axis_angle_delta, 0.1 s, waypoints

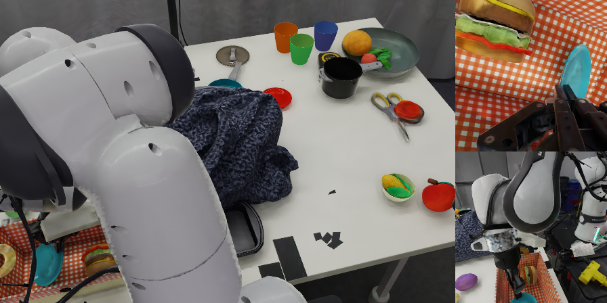R 423 255 68, -11 26 -96, -32 91 28, 5. Camera -175 33 965, 64 -17 -75, -25 -97 0

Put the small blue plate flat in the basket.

position: 0.4 -0.6 -1.9; rotation: 0.84 -0.54 0.08 0.9; gripper: 1.8
